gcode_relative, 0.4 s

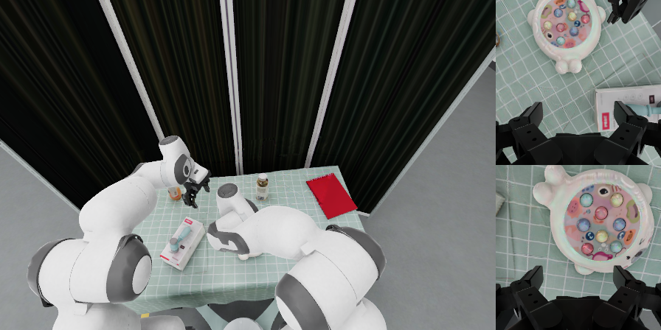R 380 -7 147, -1 -2 -100, 15 -99 2, 85. L 509 137 238, -12 -19 -97, -86 50 1, 85. Camera -62 -66 1130, 64 -1 -77, -4 -100 -3

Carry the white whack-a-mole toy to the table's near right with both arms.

T1 G91 G1 X-14.4 Y-78.6 Z-23.9 A0.0 B0.0 C22.8 S84.7
T2 G91 G1 X-7.9 Y-44.9 Z-78.7 A-0.1 B-0.1 C-0.3 S85.0
